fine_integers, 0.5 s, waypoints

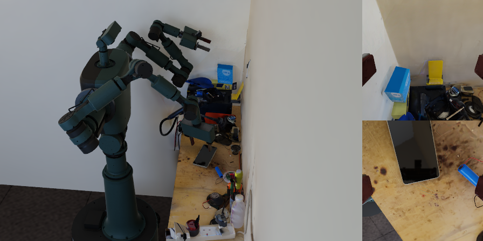R 432 -42 119, 15 18 -97, 88 -46 5, 86. L 427 405 428, 93 1 -36, 0 -100 -3, 86. Camera 499 -1559 1298, -9 82 -56, 99 11 0
43186,-4248,11896,-26010,-15843,-3484,8600,42743,40522,42797,-25733,232,-17572,8600

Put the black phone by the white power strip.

44729,2019,7577,-24414,-18398,-1840,8600,42820,40587,43020,-25719,231,-17587,8600
